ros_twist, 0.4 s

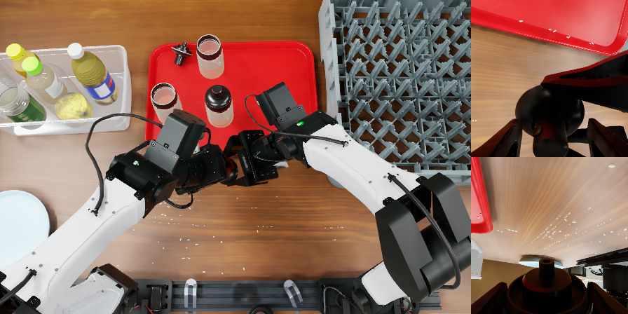R 245 31 107, -14 71 -69, -95 -30 -11, 55. L 241 49 130, 27 -47 -84, 20 -83 53, 48. Camera 18 5 889, 31 1 -95, -1 -100 -2

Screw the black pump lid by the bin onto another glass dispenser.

right_twist: {linear: {x: -0.001, y: 0.000, z: -0.001}, angular: {x: -0.01, y: 0.00, z: 0.01}}
right_gripper: {position: 0.014}
left_twist: {linear: {x: -0.001, y: 0.001, z: -0.001}, angular: {x: 0.00, y: -0.02, z: 0.01}}
left_gripper: {position: 0.004}
